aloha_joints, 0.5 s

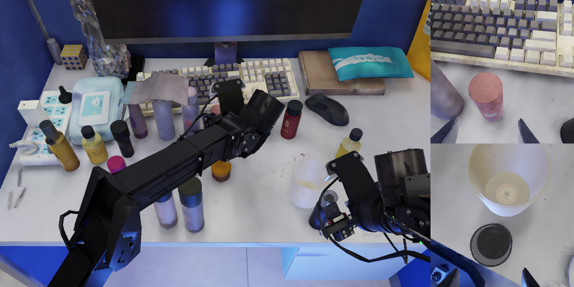R joints 10 72 49 -33 -10 -16, 310 -215 111, 46 25 -85, 48 -88 0, 49. L joints -40 145 130 -34 -48 -39, 543 6 96, 79 26 -55, 30 -95 -2, 48. Camera 5 -2 710, 60 3 -80, 4 -100 -1
[-0.701, 2.530, 2.263, -0.593, -0.835, -0.679, 0.55, 0.170, 1.265, 0.852, -0.571, -0.170, -0.271, 0.56]

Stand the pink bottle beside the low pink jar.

[-0.637, 2.681, 2.462, -0.620, -0.800, -0.637, 0.55, 0.170, 1.265, 0.852, -0.571, -0.170, -0.271, 0.56]
